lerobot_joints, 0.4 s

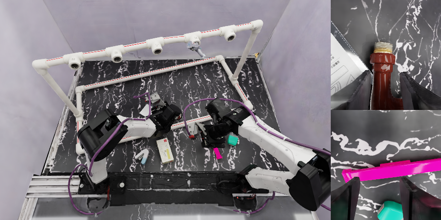R joints 34 71 50 -58 -19 -61, 165 -168 89, -2 35 -94, 99 10 2, 44. L joints -51 109 55 10 -43 -64, 353 17 34, 86 2 -51, 28 -85 45, 33. Camera -121 22 852, 51 1 -86, 0 -100 -1
{"right_j1.pos": 33.8, "right_j2.pos": 70.9, "right_j3.pos": 50.1, "right_j4.pos": -58.1, "right_j5.pos": -18.7, "right_j6.pos": -60.6, "right_grip.pos": 48, "left_j1.pos": -51.3, "left_j2.pos": 109.4, "left_j3.pos": 54.9, "left_j4.pos": 10.1, "left_j5.pos": -43.0, "left_j6.pos": -64.4, "left_grip.pos": 35}

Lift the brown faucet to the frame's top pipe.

{"right_j1.pos": 33.7, "right_j2.pos": 70.9, "right_j3.pos": 50.2, "right_j4.pos": -59.1, "right_j5.pos": -20.1, "right_j6.pos": -60.4, "right_grip.pos": 49, "left_j1.pos": -50.5, "left_j2.pos": 110.3, "left_j3.pos": 54.4, "left_j4.pos": 10.8, "left_j5.pos": -42.1, "left_j6.pos": -64.4, "left_grip.pos": 35}
